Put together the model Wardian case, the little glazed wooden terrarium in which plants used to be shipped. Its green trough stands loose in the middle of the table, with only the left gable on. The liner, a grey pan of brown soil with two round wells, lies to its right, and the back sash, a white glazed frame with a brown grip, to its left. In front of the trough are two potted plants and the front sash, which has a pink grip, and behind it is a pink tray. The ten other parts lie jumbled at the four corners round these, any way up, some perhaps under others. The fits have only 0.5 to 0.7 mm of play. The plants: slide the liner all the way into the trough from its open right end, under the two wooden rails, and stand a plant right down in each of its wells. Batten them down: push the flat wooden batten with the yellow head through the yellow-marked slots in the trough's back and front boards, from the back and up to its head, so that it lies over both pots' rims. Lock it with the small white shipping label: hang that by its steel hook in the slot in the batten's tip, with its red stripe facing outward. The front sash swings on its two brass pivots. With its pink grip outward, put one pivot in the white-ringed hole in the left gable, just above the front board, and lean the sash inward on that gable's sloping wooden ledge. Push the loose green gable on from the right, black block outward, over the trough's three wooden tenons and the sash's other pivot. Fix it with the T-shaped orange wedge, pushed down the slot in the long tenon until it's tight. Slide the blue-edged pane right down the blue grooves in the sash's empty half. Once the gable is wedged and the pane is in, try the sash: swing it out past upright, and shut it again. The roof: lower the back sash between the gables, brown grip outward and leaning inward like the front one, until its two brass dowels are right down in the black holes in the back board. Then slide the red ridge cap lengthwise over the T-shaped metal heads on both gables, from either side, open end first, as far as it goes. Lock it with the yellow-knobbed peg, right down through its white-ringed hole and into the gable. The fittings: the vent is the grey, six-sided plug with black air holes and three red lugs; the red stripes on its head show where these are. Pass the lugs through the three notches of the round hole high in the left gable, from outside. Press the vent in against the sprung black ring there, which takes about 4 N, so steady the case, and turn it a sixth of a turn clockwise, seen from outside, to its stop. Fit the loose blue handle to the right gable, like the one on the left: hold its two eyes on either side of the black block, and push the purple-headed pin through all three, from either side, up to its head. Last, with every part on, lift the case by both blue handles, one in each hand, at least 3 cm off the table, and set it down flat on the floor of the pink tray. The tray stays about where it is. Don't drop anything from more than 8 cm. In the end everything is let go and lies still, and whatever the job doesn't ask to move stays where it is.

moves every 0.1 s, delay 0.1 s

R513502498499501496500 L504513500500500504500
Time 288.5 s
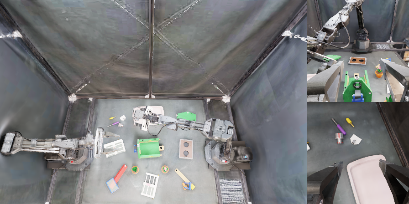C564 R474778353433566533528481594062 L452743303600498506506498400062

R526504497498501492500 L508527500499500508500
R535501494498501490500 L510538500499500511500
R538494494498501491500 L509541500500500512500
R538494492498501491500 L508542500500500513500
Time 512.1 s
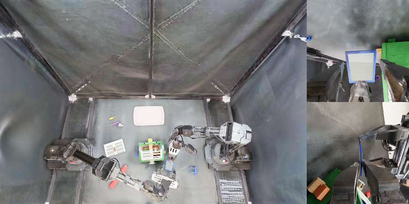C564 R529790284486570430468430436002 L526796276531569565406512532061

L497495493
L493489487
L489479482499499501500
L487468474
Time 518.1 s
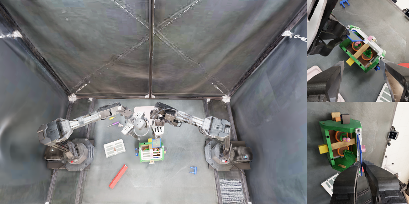C564 R507760311503585447506447415001 L485750318554574459440500420061

R502507496
R501504496
R501500498
R501498499
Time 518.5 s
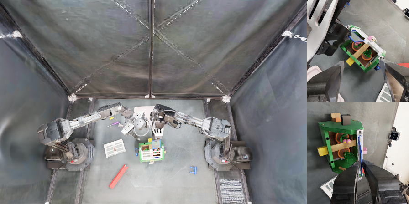C564 R507763310503585447505447415001 L485750318553574459440499420061

R501497499
R502498499
R501497499
hold
hold
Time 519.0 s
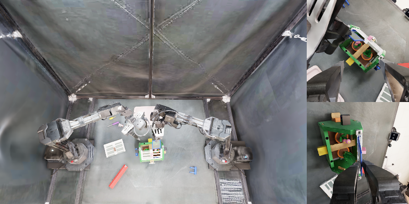C564 R507762310503585448506448415001 L485750318553574459440499420061

hold
R501500500500500499500
R501501500499501498500
R501501499499502497500
R501501499498503497500
R500503499499502498500
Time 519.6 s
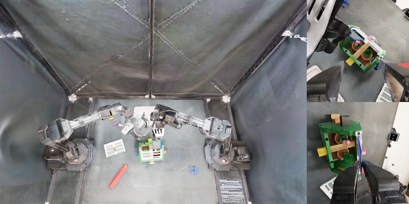C564 R508762310504585448505447415001 L485750318553574459440499420061

R500502500
R500503500
R499503500
R500502500
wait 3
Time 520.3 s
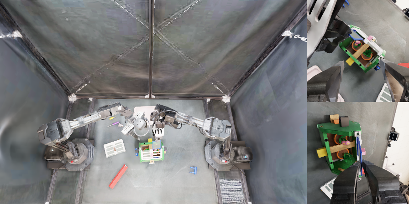C564 R508762310504585447504447415001 L485750318553574459440499420061

hold
R499502500499501499500
R499504500498502499500
R499505499
R500506499
R500506500
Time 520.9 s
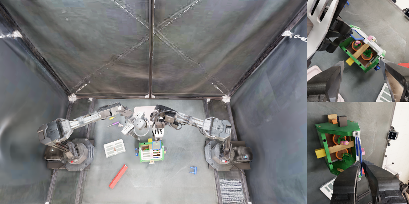C564 R508763309503584446503446416001 L485750318553574459440499420061

R500506499500499499500
R500506498
R500505499
R500505498
R500505498
R500505499
R500505498
R500504499
R500504499
R500504499
R500504499
R500504498
R500504499
R500505499
R500501501
R500498503
R500498503
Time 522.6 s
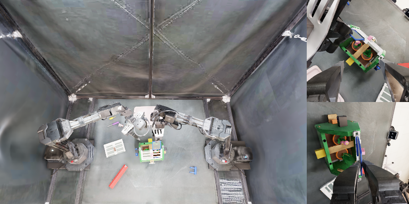C564 R508763309503584445503445416001 L485750318553574459440499420061

R500499502
R499497503
R499497502
R499496502
R499496502
R499496501
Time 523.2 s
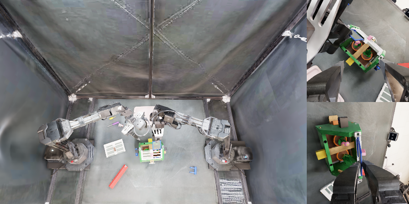C564 R508763309505584446503446416001 L485750318553574459440499420061

R499497501
R499498501
hold
hold
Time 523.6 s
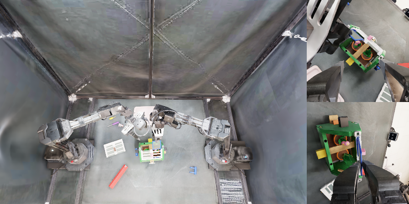C564 R508763310505584446503446416001 L485750318553574459440499420061

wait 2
R501500500500502501500
R502500501500503501500
R502501499
R502500498
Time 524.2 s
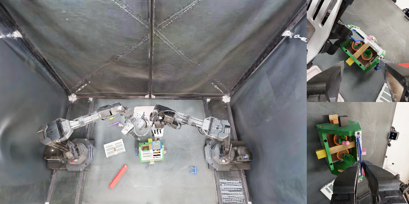C564 R507764309504584446502446416001 L485750318553574459440499420061

R502501497500500501500
R502501498
R502501499
hold
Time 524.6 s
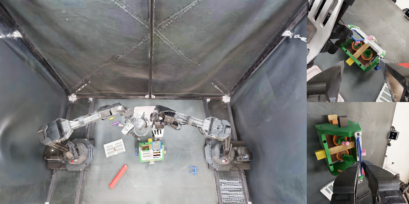C564 R508765309503583445502445417001 L485750318553574459440499420061

R502499500
R502498499
R502498500
R501498500
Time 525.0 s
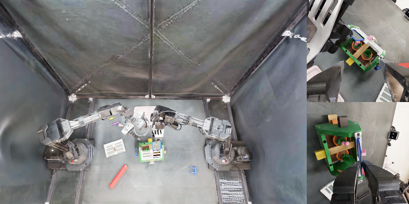C564 R508765309503584445502445416001 L485750318553574459440499420061

hold
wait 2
R500506496
R501512492
R501518489
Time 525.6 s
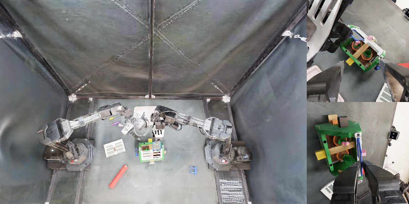C564 R508766308502584446502445416001 L485750318553574459440499420061

R501521488
R500516491
R500513492
R500512492
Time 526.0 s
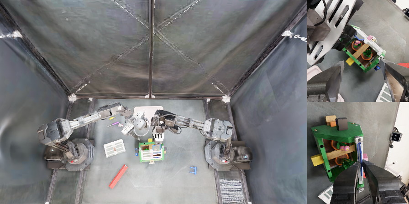C564 R508771305502584446502445416001 L485750318553574459440499420061

R500511493
R500510494
R500508495
R500507495
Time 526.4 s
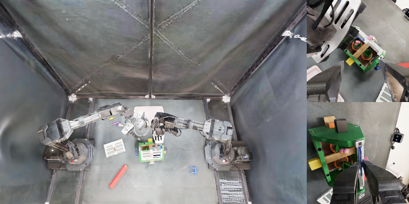C564 R508775303502584446502445416001 L485750318553574459440499420061

R500508495
R499509494
R499505496
R500504497
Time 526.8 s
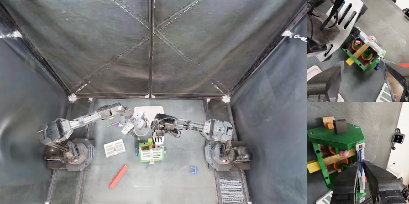C564 R508777302502584446502446416001 L485750318553574459440499420061

R500503498
R500502499
R499502499
R499502499
R500502499
hold
R500502499
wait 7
R500501500500499500514
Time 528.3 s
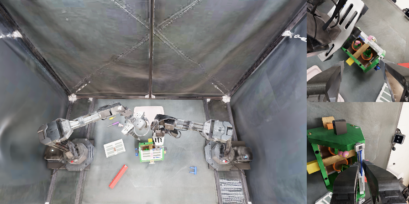C564 R508777301502584446502446416001 L485750318553574459440499420061

R500501500500499499512
R500501500500500499508
hold
R499500502
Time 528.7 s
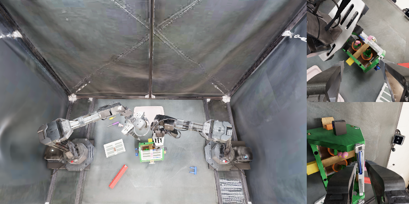C564 R509777301503584446503445416012 L485750318553574459440499420061

hold
R499490507
R499482513
R499474515
R500470516500501501500
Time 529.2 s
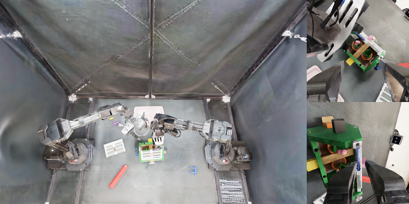C564 R508774302504584446504445416012 L485750318553574459440499420061

R502465513500501502500
R504460510500501503500
R508451508502499505500
R511444505503498506500
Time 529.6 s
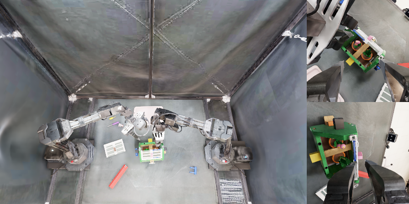C564 R509762306504584446505445416012 L485750318553574459440499420061

R516441503506494507500
R519441502508492507500
R521447500511488507505
R521454496513484507505
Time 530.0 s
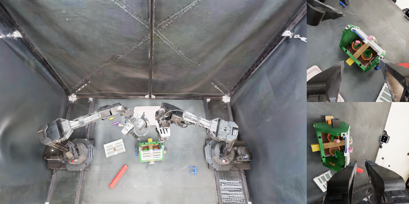C564 R515744307503588453516453413014 L485750318553574459440499420061

R517466494514482506500
R514474495515482505500
R511483496515483504500
R508486497514484504500
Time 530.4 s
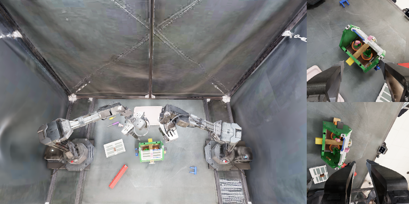C564 R519735305507595469538469413016 L485750318553574459440499420061

R506489497513484503500
R504491498513484502500
R502493498513484502500
R500494498513483501500
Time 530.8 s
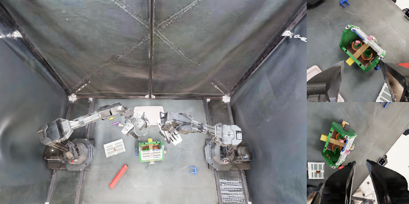C564 R521733304509598485555483418016 L485750318553574459440499420061

R498497498514483500505
R497500498514483499505
R495502497515482499500
R495501497515482499500
